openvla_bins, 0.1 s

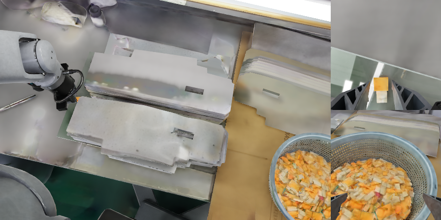R 434 257 618, 1 -56 83, 100 3 0, 82. L -277 -39 877, 12 33 93, -9 -93 35, 24. Camera 824, 0 -35 -94

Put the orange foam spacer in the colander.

128 128 128 128 128 128 253 128 128 129 128 128 128 78
